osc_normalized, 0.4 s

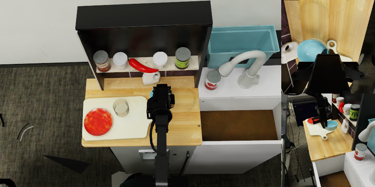R 308 -4 89, 14 1 -99, -99 -4 -14, 4. Camera -1 0 937, 39 7 -92, 1 -100 -7

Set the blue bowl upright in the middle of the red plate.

[-0.073, 0.327, 0.060, -0.003, -0.004, 0.286, 1.00]
